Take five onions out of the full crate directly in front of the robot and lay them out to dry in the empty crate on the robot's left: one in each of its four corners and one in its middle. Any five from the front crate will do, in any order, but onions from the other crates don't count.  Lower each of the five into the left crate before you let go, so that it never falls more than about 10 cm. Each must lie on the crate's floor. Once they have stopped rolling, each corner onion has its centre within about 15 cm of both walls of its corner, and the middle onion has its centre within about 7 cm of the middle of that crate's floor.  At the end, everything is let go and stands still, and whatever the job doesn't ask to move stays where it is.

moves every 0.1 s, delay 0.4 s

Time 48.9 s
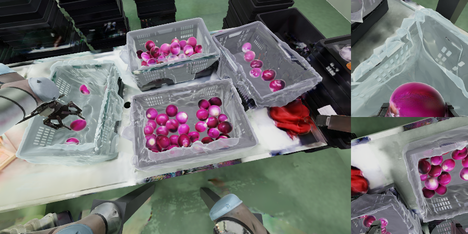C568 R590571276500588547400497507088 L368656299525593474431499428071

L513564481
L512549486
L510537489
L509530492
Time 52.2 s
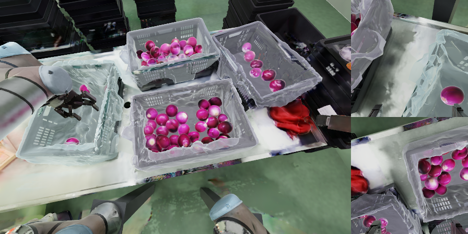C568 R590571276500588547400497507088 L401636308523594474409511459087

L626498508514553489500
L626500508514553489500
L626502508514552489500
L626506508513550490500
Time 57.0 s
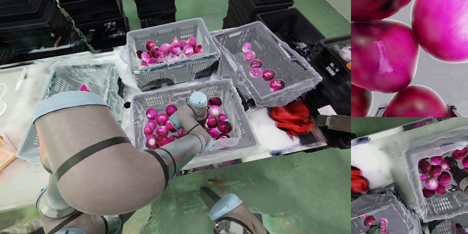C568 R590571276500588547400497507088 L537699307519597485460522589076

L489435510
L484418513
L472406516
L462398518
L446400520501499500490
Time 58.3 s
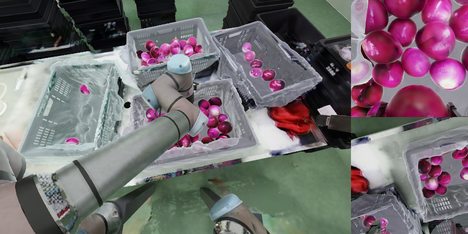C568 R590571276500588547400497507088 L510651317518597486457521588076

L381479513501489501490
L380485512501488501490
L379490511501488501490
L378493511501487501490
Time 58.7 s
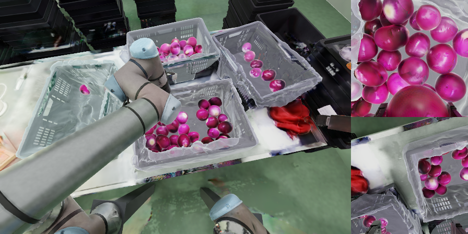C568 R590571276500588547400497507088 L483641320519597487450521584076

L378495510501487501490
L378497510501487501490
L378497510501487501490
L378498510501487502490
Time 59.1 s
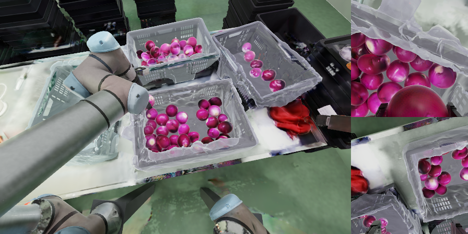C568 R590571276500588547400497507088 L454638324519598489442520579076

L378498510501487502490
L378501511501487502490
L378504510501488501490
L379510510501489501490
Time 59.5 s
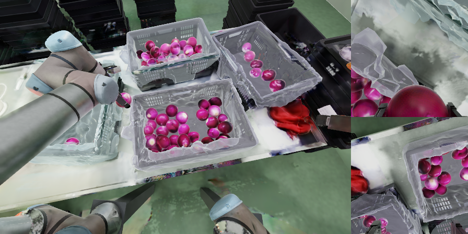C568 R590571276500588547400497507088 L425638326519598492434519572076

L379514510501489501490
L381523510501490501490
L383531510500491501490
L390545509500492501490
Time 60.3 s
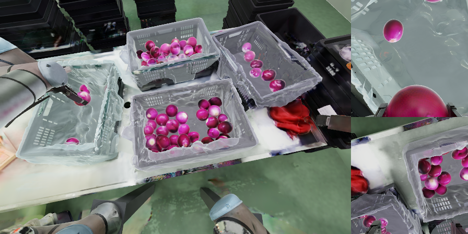C568 R590571276500588547400497507088 L369645331518598496421517559076

L473606501
L489597499
L499587497
L503568497
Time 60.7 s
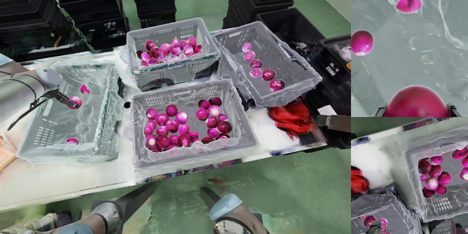C568 R590571276500588547400497507088 L349663333518598497418516556076

L505552497
L506540498
L505533499
L504522499
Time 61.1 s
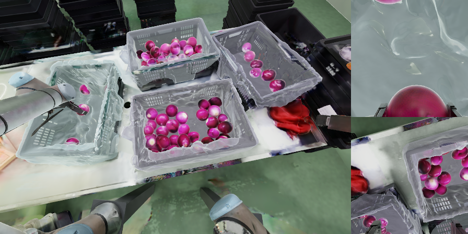C568 R590571276500588547400497507088 L346686333517598498418516555076

L502514500
L501507500500500500514
L500503500500500500512
L500501500500500500512
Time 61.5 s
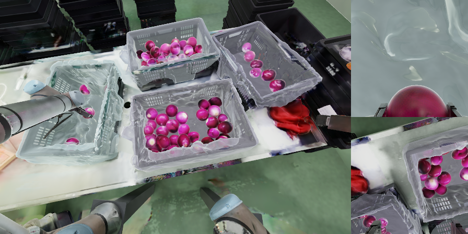C568 R590571276500588547400497507088 L348696332517598498418516555076

L500500500500500500512
L500500500500500500508
hold
hold
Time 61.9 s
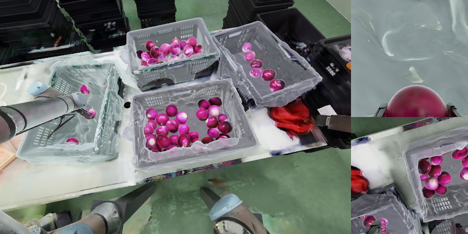C568 R590571276500588547400497507088 L348698332517598498418516555079

hold
L498490500
L496480501
L493458501
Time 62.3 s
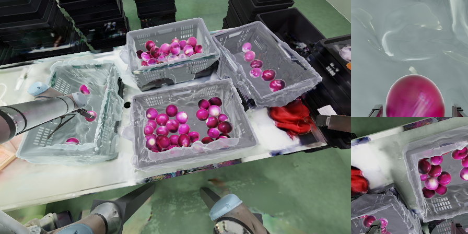C568 R590571276500588547400497507088 L348698332517598498418516555087

L488438503
L485416504
L484399505
L487387509501500502500
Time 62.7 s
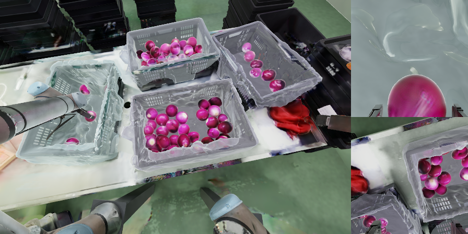C568 R590571276500588547400497507088 L348696332518598497418516555087

L492380512501500504500
L499377516501500507500
L506377520502501510500
L514377525502501512500
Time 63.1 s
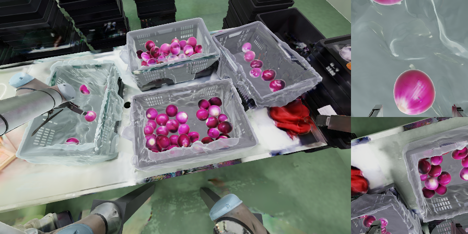C568 R590571276500588547400497507088 L345676333518598497418516555087

L519378528502501513500
L523386530502500511500
L526393530502500510500
L524412526501500507500
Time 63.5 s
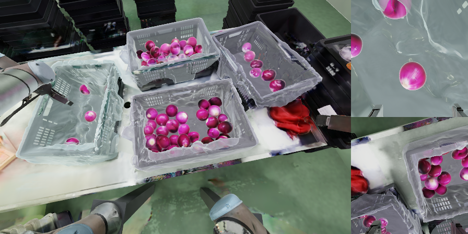C568 R590571276500588547400497507088 L344648337512599498417511555087

L521428522501500505500
L514451515
L509469509
L505482505
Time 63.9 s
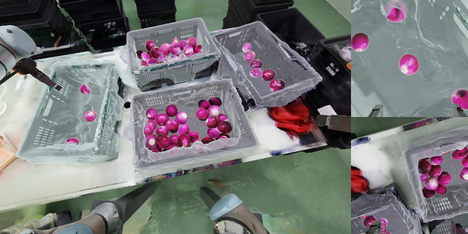C568 R590571276500588547400497507088 L350621345502600499417503556087

L502490502
L501494501
L500496500
L500496500
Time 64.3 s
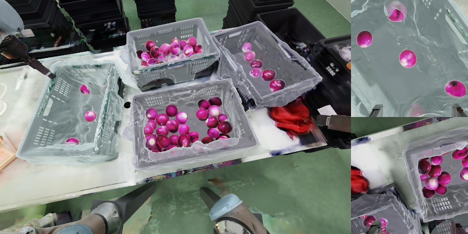C568 R590571276500588547400497507088 L353611348500600499417500556087

L500497500
hold
hold
hold
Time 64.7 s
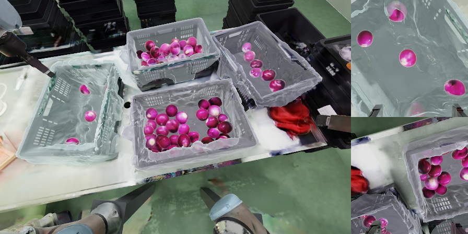C568 R590571276500588547400497507088 L353610348500600499417500556087

hold
hold
hold
hold
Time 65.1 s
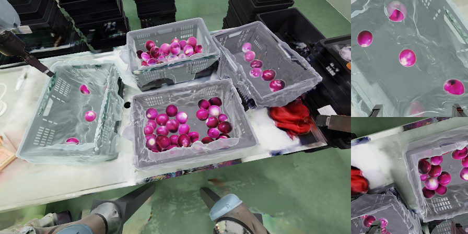C568 R590571276500588547400497507088 L353609348500600500417500556087

hold
hold
hold
hold
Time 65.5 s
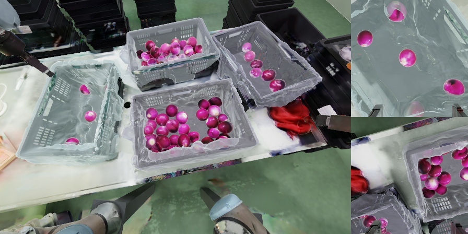C568 R590571276500588547400497507088 L353609348500600500417500556087

hold
hold
hold
hold
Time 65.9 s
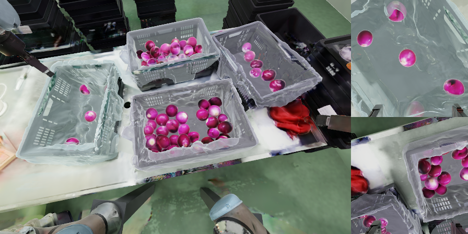C568 R590571276500588547400497507088 L353609349500600500417500556087

done
